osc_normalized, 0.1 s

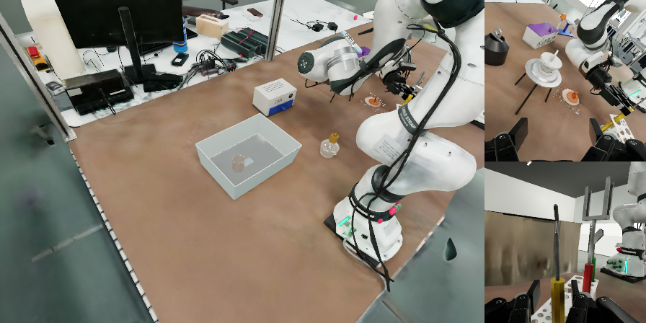R 202 -105 144, -80 59 9, 59 80 10, 42. L 418 140 207, 0 -89 -45, -81 -27 52, 78. Camera -57 1133 788, 48 -45 -76, -62 -78 7

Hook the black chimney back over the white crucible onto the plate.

[-0.003, 0.000, 0.000, 0.000, 0.000, 0.000, 0.05, 0.000, 0.000, 0.000, 0.000, 0.000, 0.000, -0.76]
